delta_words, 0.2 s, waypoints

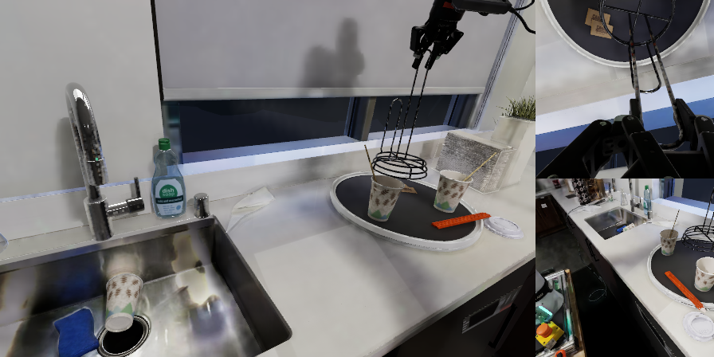R 432 6 832, -5 96 28, -98 1 -18, 38. Camera 446, 2 41 91, 100 -6 0

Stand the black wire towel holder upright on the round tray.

R left 40 down 60 away 20 tipaway 1 cw 2 tipleft 1 close 38
